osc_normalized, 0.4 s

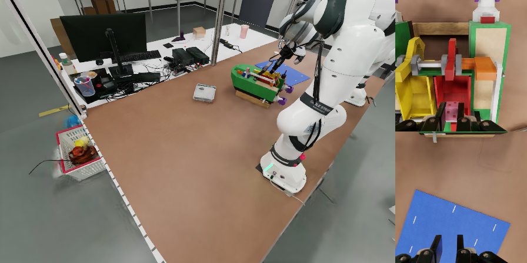R 488 -275 380, 4 1 -100, 97 23 4, 22. L 388 88 228, 25 7 -96, -24 97 0, 17. Camera -50 1170 752, 47 -48 -74, -66 -75 7

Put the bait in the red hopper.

[0.000, 0.000, 0.000, 0.000, 0.000, 0.000, 0.51, -0.001, 0.001, -0.004, 0.000, 0.000, 0.000, 1.00]
